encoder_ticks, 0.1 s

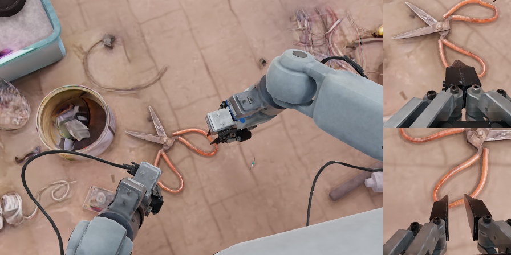R joints -43 60 -26 76 -14 -9 -54, 328 -40 40, -8 49 -87, 99 17 1, 19. L joints 89 -59 -4 -109 -6 37 7, 268 97 95, 43 -35 -83, -64 -77 -1, 0. Camera 116 57 1209, 21 -5 -98, -23 -97 0
1560,2728,1749,2908,1888,1941,1433,19,3064,1379,2000,809,1978,2466,2126,0

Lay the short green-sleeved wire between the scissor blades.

1596,2702,1708,2899,1861,2052,1369,20,3152,1370,1944,720,1955,2451,2068,0
